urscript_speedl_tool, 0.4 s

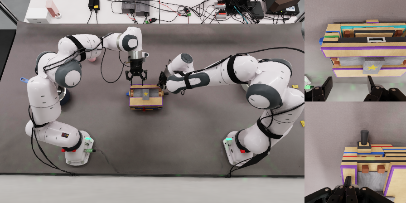R 32 1100 521, -39 92 0, 1 1 -100, 0. L -111 1064 504, 1 70 -71, 100 0 2, 68. Camera 1214, -1 94 34, 100 1 0

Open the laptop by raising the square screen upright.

speedl(in_tool([0.026, -0.028, -0.126, 0.08, -0.01, 0.04]), a=5) # right
rq_move(254) # right
speedl(in_tool([0.027, 0.061, -0.013, -0.05, 0.02, 0.02]), a=5) # left
rq_move(61) # left
